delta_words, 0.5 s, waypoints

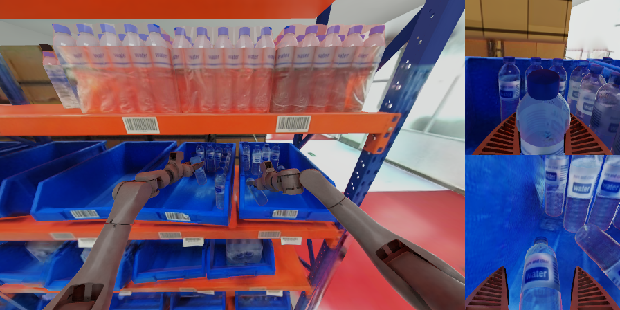R 132 475 652, -21 59 78, 97 2 25, 92. L -211 372 704, 29 24 93, 96 -6 -28, 63. Base. Camera 565, 0 41 91, 100 0 0

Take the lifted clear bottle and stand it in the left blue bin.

R left 2 down 17 away 8 tipaway 0 open 2 L left 1 down 10 away 59 tipnear 6 ccw 1 tipleft 4 close 40 B500500500
